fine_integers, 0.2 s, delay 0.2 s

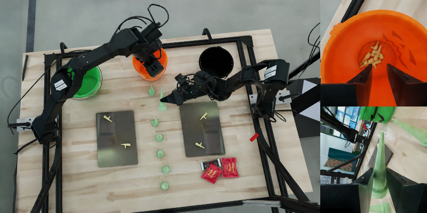R 78 -40 102, -8 96 -26, 38 -21 -90, 17. L 258 -2 112, 14 -26 -96, -87 -49 0, 20. Camera -194 -6 1035, 25 -2 -97, -11 -99 -1
7753,-3987,10230,-17886,-4103,-1949,1685,25816,-169,11153,25552,-15032,3871,1970

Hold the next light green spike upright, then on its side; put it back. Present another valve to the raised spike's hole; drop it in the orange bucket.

7790,-4023,10136,-18326,-763,708,0,25761,34,12226,25448,-14979,4155,2115
